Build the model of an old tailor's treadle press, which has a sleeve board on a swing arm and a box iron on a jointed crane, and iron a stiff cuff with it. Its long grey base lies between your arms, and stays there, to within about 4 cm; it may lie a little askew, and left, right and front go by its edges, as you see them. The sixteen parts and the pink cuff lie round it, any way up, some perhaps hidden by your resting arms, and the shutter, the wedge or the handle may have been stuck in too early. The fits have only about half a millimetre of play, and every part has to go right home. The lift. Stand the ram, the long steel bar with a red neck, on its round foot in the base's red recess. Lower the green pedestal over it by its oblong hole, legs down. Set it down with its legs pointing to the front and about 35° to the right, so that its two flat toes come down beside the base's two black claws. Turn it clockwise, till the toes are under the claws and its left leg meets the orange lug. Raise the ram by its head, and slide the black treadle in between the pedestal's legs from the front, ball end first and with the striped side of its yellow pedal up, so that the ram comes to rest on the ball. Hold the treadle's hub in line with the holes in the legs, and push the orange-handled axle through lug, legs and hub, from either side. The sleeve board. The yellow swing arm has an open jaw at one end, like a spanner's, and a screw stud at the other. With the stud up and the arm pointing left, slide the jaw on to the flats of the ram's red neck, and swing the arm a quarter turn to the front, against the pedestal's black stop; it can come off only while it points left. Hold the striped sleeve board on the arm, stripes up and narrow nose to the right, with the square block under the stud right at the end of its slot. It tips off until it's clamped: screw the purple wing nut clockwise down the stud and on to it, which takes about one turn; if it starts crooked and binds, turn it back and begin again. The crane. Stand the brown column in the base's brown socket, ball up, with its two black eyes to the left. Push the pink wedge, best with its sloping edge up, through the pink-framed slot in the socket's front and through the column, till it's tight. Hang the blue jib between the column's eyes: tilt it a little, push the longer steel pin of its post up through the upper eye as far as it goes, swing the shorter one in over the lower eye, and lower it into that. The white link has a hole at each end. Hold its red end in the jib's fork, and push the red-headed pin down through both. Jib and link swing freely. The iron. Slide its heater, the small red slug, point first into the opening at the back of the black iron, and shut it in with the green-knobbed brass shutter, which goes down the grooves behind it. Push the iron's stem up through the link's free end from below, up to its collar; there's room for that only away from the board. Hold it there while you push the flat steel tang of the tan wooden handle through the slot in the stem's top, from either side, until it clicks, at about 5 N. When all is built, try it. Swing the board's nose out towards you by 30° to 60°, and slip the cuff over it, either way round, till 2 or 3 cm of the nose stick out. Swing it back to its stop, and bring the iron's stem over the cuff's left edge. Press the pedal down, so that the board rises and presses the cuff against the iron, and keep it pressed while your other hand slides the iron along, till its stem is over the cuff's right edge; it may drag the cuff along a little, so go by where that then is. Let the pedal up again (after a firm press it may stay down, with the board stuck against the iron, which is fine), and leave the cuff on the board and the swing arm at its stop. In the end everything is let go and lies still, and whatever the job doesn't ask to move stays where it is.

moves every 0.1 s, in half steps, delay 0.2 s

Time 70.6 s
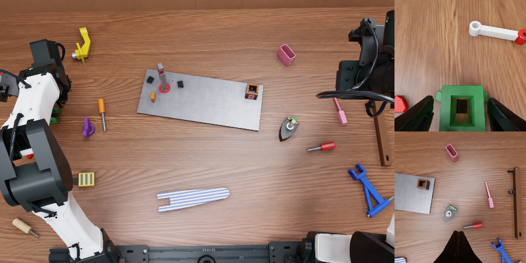C571 R573650331500588547600501498000 L385705341430571503505500600051

L500500500500500500469
L502500499500500500469
L502500499500500500469
hold
hold
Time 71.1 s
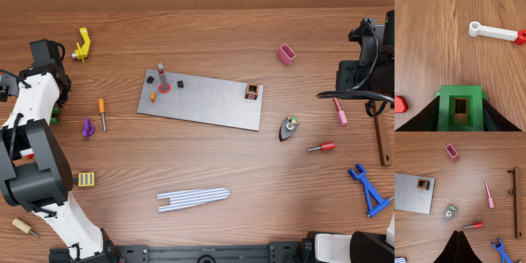C571 R573650331500588547600501498000 L385705342430571503505500600032

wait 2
R489508509503498503500 L500480500
R477514520507496508500 L499462498
R462526533509492516500 L508440503
R447532536511490525500 L516420510
R434536540515484532500 L532406525513510502490
R425538539515482538500 L551396540520520504490
R433528524509484532500 L553400539520520504490
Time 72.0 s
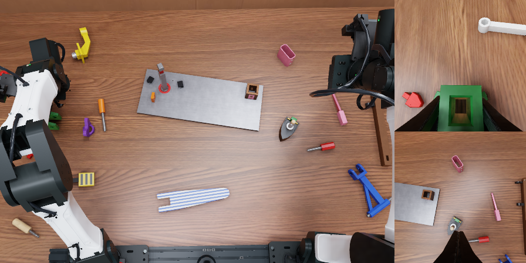C571 R569655340493583556600507502000 L386703339432573497505508599032

R432526520506484532500 L560400535518524505490
R430526524509482532500 L564404534515524505490
R432530522508482530500 L570406532514526504490
R429532519506480532500 L576406535514528504490
R429532519506478532500 L577402536517528504490
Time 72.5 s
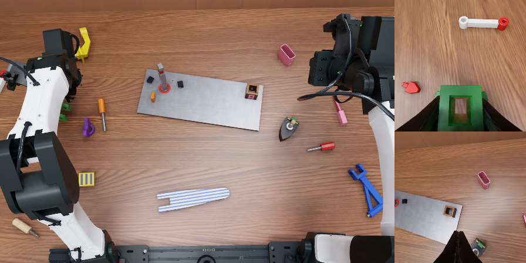C571 R559661348474574562596523513000 L399694343433573509521507598032

R429536517504478531500 L576402535517528504490
R427544514501476531500 L577402533518528503490
R425550515498476531500 L579402532517528501490
R427552511495476531500 L577406531517528501490
R429552507495474531500 L581406532517528501490
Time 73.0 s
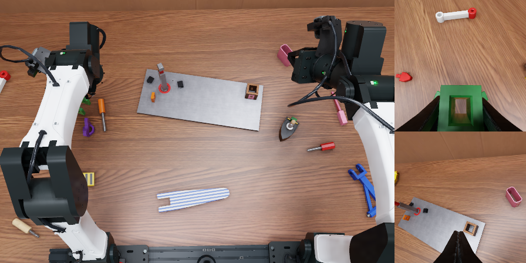C571 R548665354456561566589536528000 L414687348436573522538506592032

R429548504497472530500 L584408530517530501490
R429548501495474528500 L582408529516528500490
R428550497495472528500 L583410525516530500490
R427550492495470528500 L585412527517530498490
R430550490494470527500 L583418525516530500490
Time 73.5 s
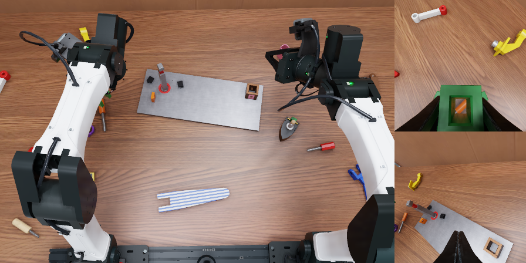C571 R538670358440550562579545540000 L428681352441574533554506584032

R430550484493470525500 L585418524514530498490
R430548481493468525500 L588420524514530498490
R433548481493470525500 L585428524513530497490
R434550476491468524500 L588436524511530498490
R432552471490466522500 L591444524507532499490
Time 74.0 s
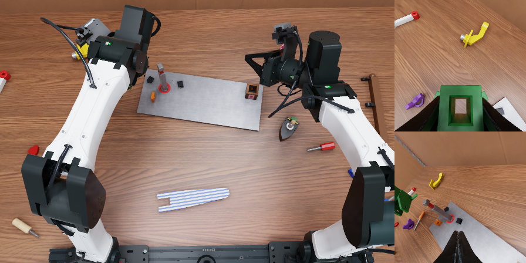C571 R527676360424537554565552555000 L445673357449573546569503572032

R437550470492466521500 L589452526507532499490
R440548468490466519500 L589460526506532500490
R447544467489468518500 L582462524507530499490
R453540467490470516500 L575460522507528499490
R462534469489476512500 L558462518509522498490
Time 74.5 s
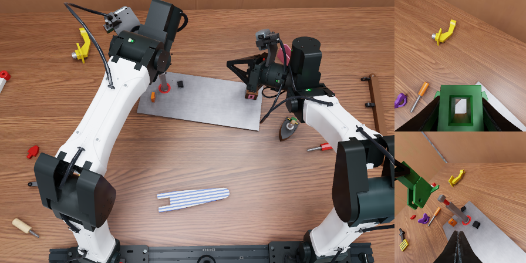C571 R516682358411525539546557568000 L462669361460573556583503556032

R466534471489480509500 L550466517509518498490
R469530474491482508500 L546472516510514496490
R470532475490484506500 L543474516510512496490
R475532477488486505500 L540474513509512495490
R480528480490488504500 L530472511507508496490
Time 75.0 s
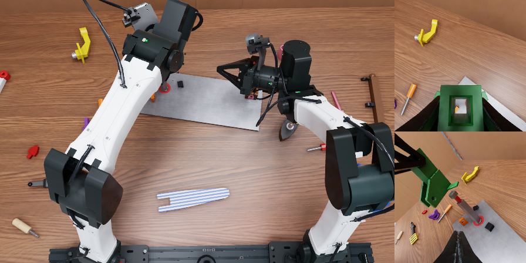C571 R511684356407519531536559572000 L469669363466573559588503547032

R481526482490490504500 L526476509507506496490
R483524483493490504500 L524480509510504496490
R480524483493490504500 L522482507510504496490
R480528483490488504500 L520490504509504498490
R483528483490490504500 L516494500
